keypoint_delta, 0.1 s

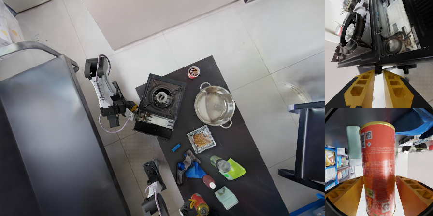R 215 1029 -452, 74 37 56, -60 -1 80, 65. L -162 1146 124, 72 66 20, -31 57 -76, 15. Camera 1217, 1 99 10, 100 -1 0

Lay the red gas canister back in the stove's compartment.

R497456531473494542517506471 L500500500501498503499503497
